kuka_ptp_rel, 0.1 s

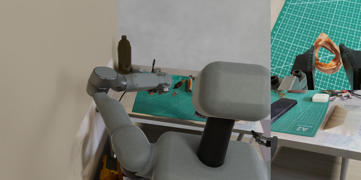R joints -101 63 73 132 42 -31 -27, 415 -332 124, 92 27 -30, 27 -96 -4, 100. L joints -39 -55 85 -86 -144 4 -61, 697 235 58, 60 23 -77, 35 -94 -1, 26. Camera -388 139 908, 78 14 -61, 19 -98 0

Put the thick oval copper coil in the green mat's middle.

L: PTP_REL {A1 0.02, A2 -0.96, A3 -0.07, A4 0.35, A5 0.20, A6 1.27, A7 0.90}
L: GRIP(0.0)
